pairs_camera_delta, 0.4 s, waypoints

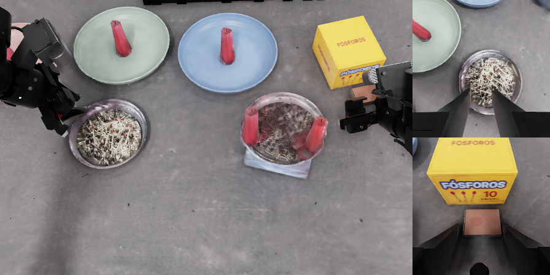R 300 -68 801, -12 -34 93, 98 -21 5, 62. L -214 -55 715, 47 16 87, 54 72 -43, 29. Camera 705, -6 -46 -88

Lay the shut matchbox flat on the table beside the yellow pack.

R: position x=-1 y=-20 z=-41 rotation rx=+1.0 ry=+0.0 rz=-0.1 grip=+1 | L: position x=+0 y=+0 z=+0 rotation rx=+0.1 ry=+0.0 rz=+0.0 grip=+1
